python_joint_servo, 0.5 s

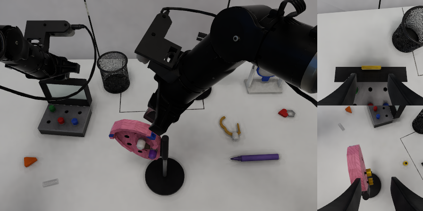R joints 40 98 -85 18 56 -36, 299 10 244, 19 48 -85, 93 -37 0, 40. L joints -4 108 -80 0 34 1, 483 258 151, 53 -6 -85, -11 -99 0, 42. Camera 2 0 623, 62 0 -78, -1 -100 -1
right.servo_j([0.694, 1.713, -1.485, 0.319, 0.974, -0.637])
right.gripper.move(0.040)
left.servo_j([-0.072, 1.880, -1.396, -0.006, 0.593, 0.023])
left.gripper.move(0.042)

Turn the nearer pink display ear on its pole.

right.servo_j([0.746, 1.683, -1.436, 0.323, 0.946, -0.637])
